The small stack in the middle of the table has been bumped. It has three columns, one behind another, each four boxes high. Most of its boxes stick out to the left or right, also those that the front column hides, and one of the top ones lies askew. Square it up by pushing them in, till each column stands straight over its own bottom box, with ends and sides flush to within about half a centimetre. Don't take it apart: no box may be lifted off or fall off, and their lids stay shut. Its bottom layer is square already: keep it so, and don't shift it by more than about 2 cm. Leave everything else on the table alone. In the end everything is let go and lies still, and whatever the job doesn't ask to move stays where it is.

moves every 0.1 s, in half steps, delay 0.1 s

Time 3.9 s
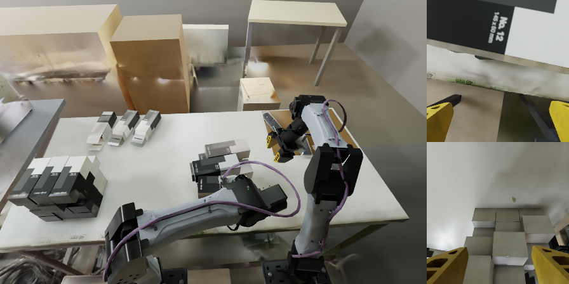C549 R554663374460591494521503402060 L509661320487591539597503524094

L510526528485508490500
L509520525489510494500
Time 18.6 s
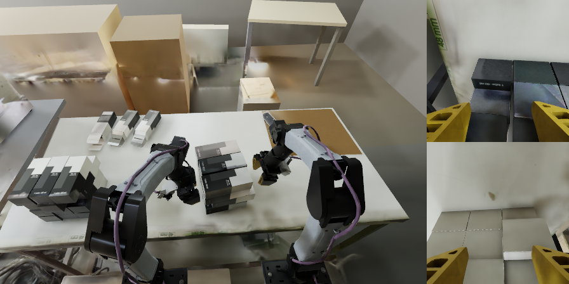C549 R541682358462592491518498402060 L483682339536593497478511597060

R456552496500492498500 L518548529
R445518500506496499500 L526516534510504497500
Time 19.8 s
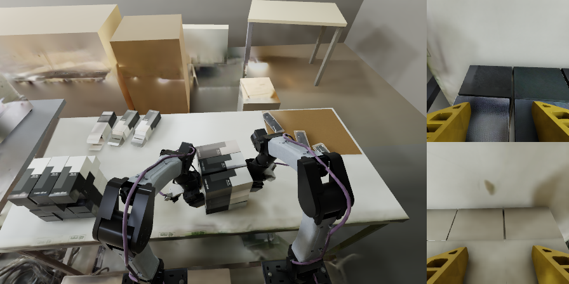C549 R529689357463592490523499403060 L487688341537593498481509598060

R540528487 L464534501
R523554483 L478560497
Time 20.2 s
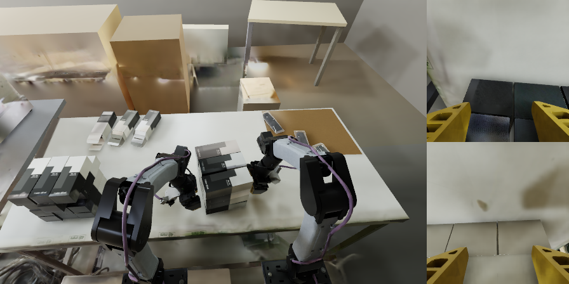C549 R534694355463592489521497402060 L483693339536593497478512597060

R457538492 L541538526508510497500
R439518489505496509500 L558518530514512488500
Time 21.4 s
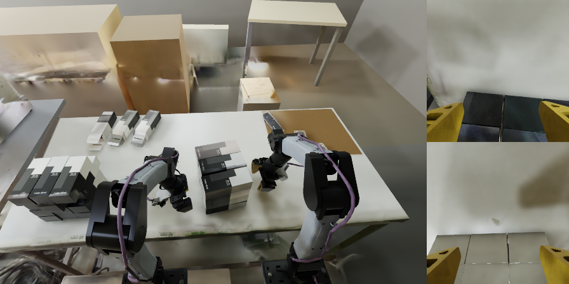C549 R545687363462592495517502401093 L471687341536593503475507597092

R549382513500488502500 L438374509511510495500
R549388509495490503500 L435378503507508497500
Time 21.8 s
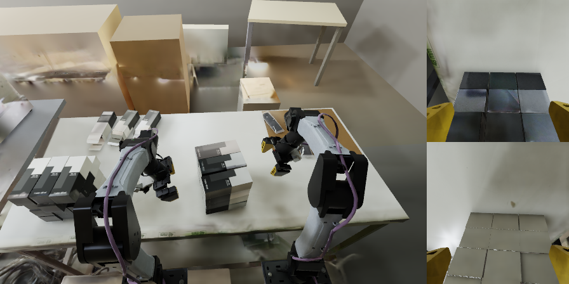C549 R554665372461592501520509402093 L461667346537592511475499597093

R509478479485494504500 L482458487499510496500
R495506467484494502500 L500492484495508495500
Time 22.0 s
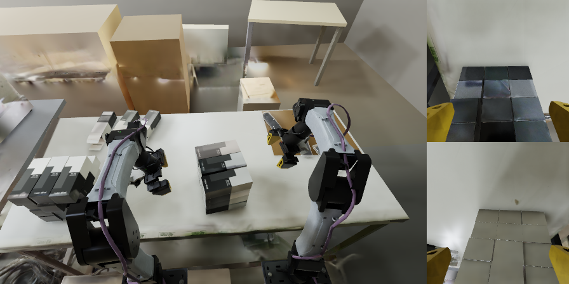C549 R556661372461592500519508402093 L458662345537592511476497597093

R491510479488494502500 L501498490497506495500
R491510489494496501500
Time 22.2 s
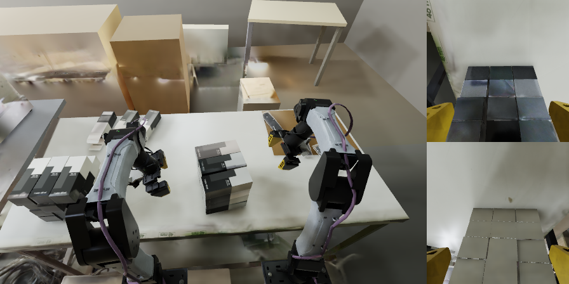C549 R556661370460592497520505402093 L458661344538592509477500597093

R493510493496496501500
R495508495 L501498506
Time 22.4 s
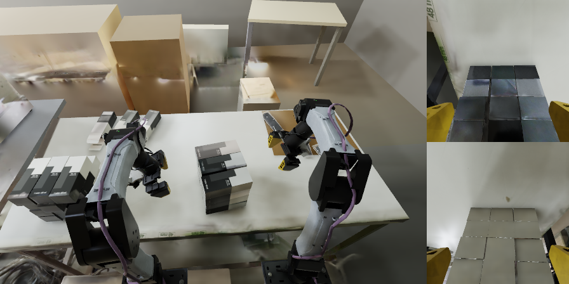C549 R556662369460592496521505402093 L458661343538592508479500598093

R495508495 L499498506
R497508495 L499500506
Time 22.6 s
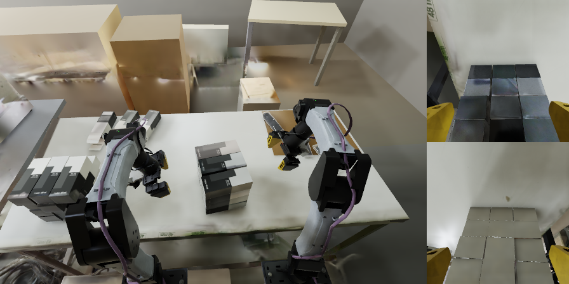C549 R555662369460591496522505402093 L459661343539592508480500598093

R498506498 L497500506
L497500506
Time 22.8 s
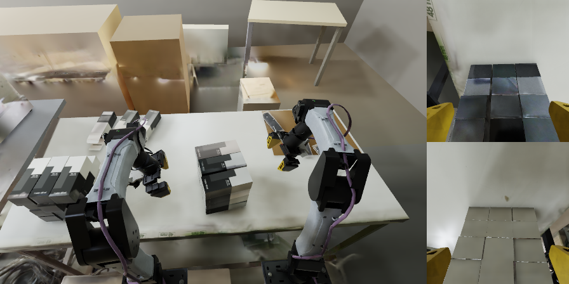C549 R555663369460591495522504403093 L459661344539592509480499598093

L497502506
L497502504
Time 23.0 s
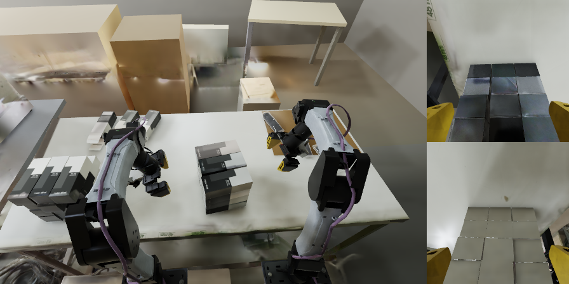C549 R555663369460591494522504402093 L459661344539592509480499598093

L498504502
hold
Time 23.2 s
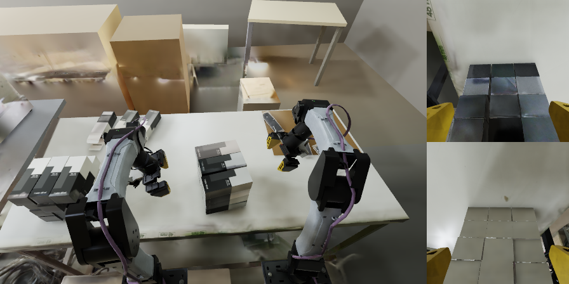C549 R555663369460591494522504402093 L458661344539592509480499598093

hold
hold
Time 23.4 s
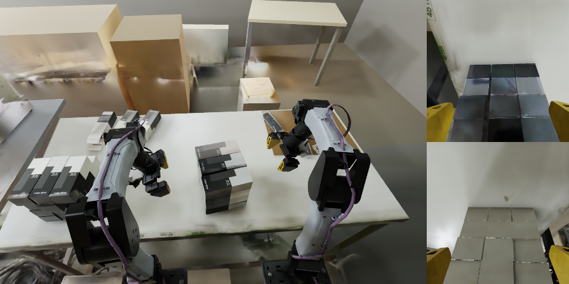C549 R555663369460591494522504402093 L458661344539592509479499598093

hold
L503504496507502505491
L508506489513504510491
L513512478524506516477
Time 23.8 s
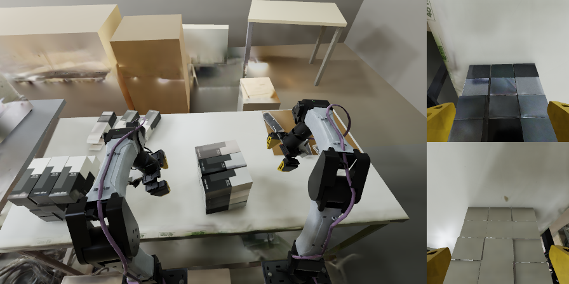C549 R555663369460591494522504402093 L458662344539592510480498598085

L516512470533508523482
L518510470541510526473
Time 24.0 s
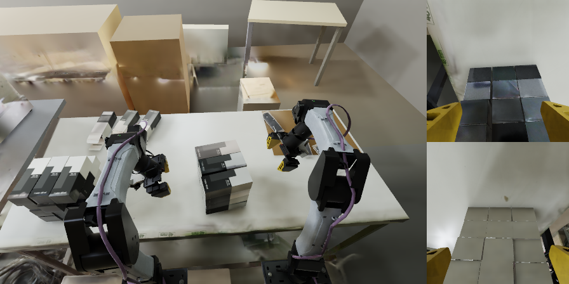C549 R555663369460591494522504402093 L460664340536592514483492598068

L515510478542510528482
L512514484544508530473
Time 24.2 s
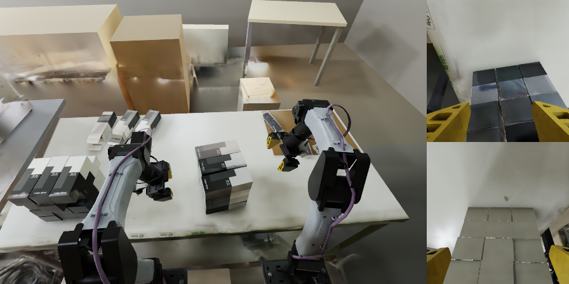C549 R555663369460591494522504402093 L462664337533593519487485598055

L512514488544506530482
L512512490546504529473
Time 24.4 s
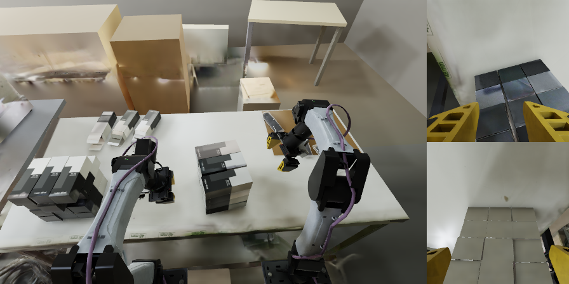C549 R555663369460591494522504402093 L464666334527592528494473596034

L509510491546504529482
L509510493546502529474
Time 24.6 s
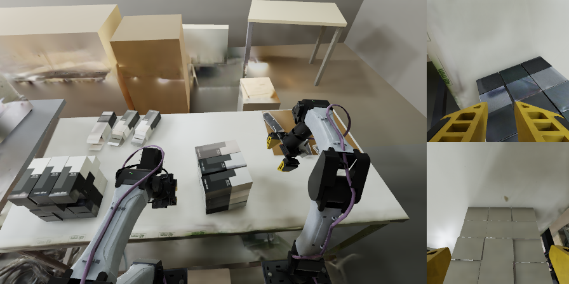C549 R555663369460591494522504402093 L466668331523591536499463593016

L509508495549502527483
L509508495549500527495
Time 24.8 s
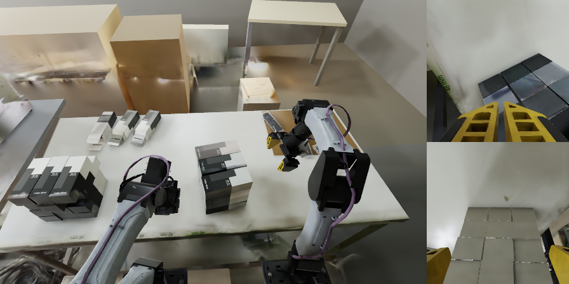C549 R555663369460591494522504402093 L468670329519588543506455589000

L508504497551500527500
L510502499551498525500
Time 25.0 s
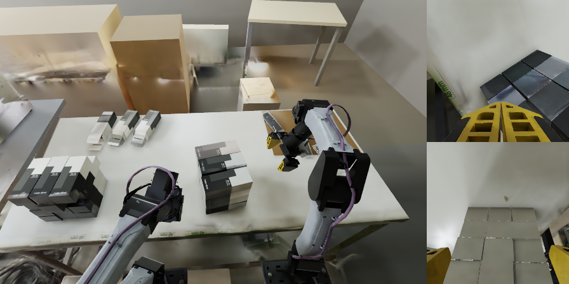C549 R555663369460591494522504402093 L470671326515585551513447584000

L508500499551496525500
L508500501551496523500
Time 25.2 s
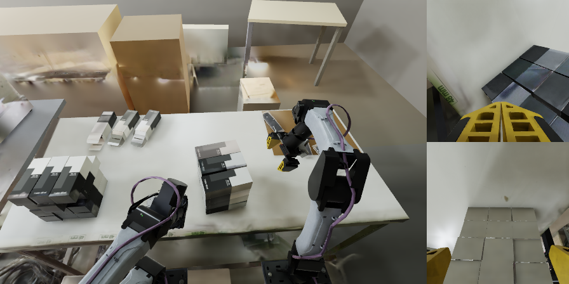C549 R555663369460591494522504402093 L473673324513580558521440578000

L508498501553494524500
L510494503553492522500
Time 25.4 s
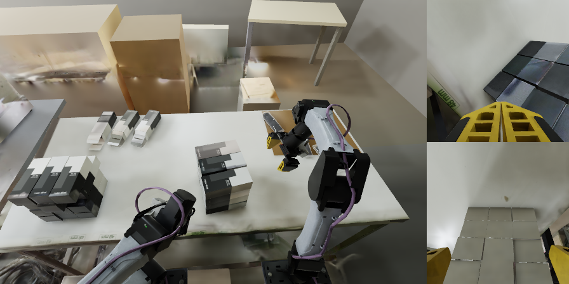C549 R555663369460591494522504402093 L475674322510575565528435570000

L512492504556492520500
L513486508556492518500
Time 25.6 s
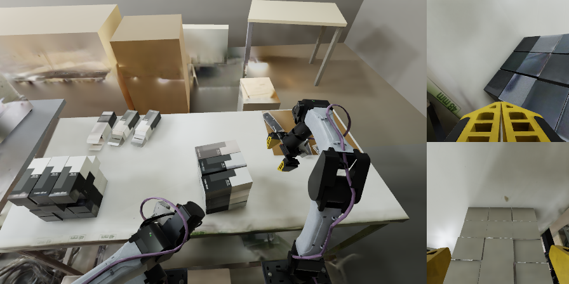C549 R555663369460591494522504402093 L478675321509568572535430562000

L517488510556492518500
L512484516549490513500
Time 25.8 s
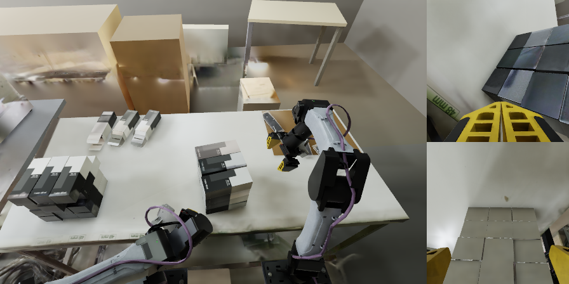C549 R555663369460591494522504402093 L480676320507561579542427553000

L509480520544490506500
L529474526535488499500
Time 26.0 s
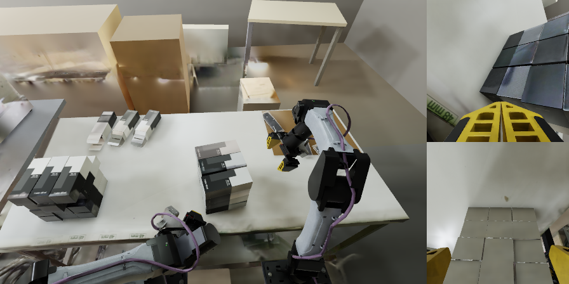C549 R555663369460591494522504402093 L481676320505557582545425549000

L551476527527490496500
L549480523519492495500
